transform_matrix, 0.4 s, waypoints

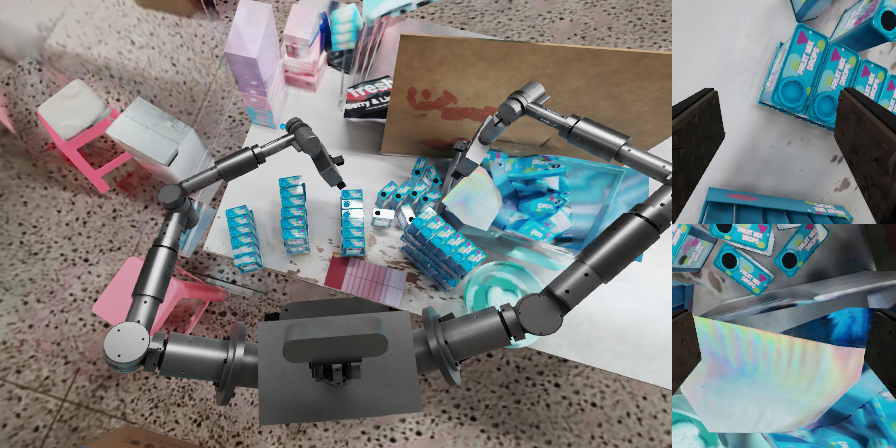R 479 -427 287, 3 5 -100, 80 -60 0, 78. L 509 -48 181, -14 -38 -91, -91 -31 26, 52. Camera -4 -3 1340, 29 -2 -96, -8 -100 0
right matrix: 0.595 0.803 0.034 0.479 0.801 -0.596 0.049 -0.427 0.060 -0.002 -0.998 0.287; gripper: 0.078
left matrix: 0.380 -0.915 -0.137 0.509 -0.872 -0.306 -0.382 -0.048 0.307 0.265 -0.914 0.181; gripper: 0.052

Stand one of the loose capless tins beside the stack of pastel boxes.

right matrix: 0.583 0.812 0.038 0.482 0.811 -0.584 0.043 -0.428 0.057 0.005 -0.998 0.288
left matrix: -0.149 -0.985 -0.082 0.407 -0.917 0.169 -0.361 -0.180 0.370 0.021 -0.929 0.135
